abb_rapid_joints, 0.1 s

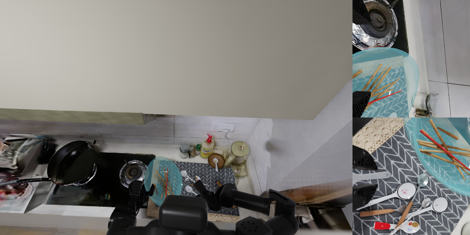R joints -50 -58 89 -123 -85 38 -36, 306 -110 108, 30 31 -90, 66 -75 -4, 24. L joints 33 13 2 -139 8 45 -2, 376 231 182, 81 -11 -57, -16 -99 -3, 105. Camera -79 31 1390, 65 1 -76, 3 -100 2
T_ROB_R: MoveAbsJ [-50.5,-58.0,89.0,-123.2,-85.0,37.9,-36.1], vmax, fine, tool0;
T_ROB_R: g_MoveTo 23.9;
T_ROB_L: MoveAbsJ [33.1,12.6,2.4,-138.6,8.3,44.8,-1.8], vmax, fine, tool0;
T_ROB_L: g_MoveTo 105.2;

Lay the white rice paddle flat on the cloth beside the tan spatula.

T_ROB_R: MoveAbsJ [-50.2,-59.5,90.5,-124.3,-81.5,38.6,-34.2], vmax, fine, tool0;
T_ROB_R: g_MoveTo 29.2;
